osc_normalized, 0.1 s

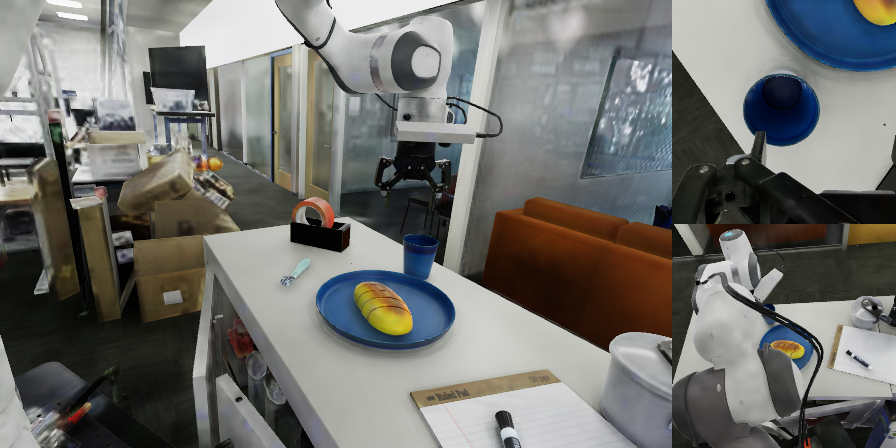R 659 -194 151, 0 0 -100, -50 86 0, 88. Camera -36 -402 349, 83 45 -32, 49 -87 5

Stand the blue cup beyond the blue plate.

[0.000, 0.000, 0.000, 0.000, 0.000, 0.000, -1.00]
